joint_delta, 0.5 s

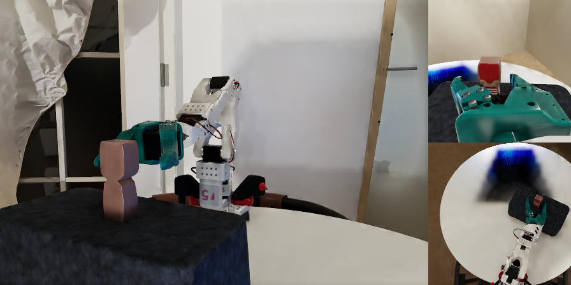R joints 24 -29 61 -25 92, 250 -103 146, 91 -40 -14, -40 -92 -1, 58. Camera 550 -9 201, -99 -1 -12, -1 100 0

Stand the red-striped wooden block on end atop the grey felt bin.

R511113565847502511
